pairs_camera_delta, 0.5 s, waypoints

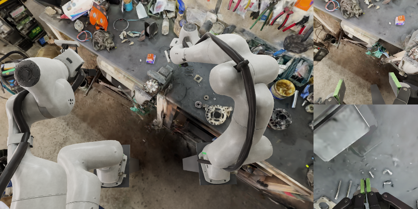R 167 -272 1198, 1 34 94, -34 -88 32, 5. L -329 -142 779, 0 -18 98, 100 -1 0, 87. Camera 1088, -1 -33 -94

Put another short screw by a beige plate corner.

R: position x=+47 y=+58 z=-20 rotation rx=+0.6 ry=-2.3 rz=-5.8 grip=-5 | L: grip=+1
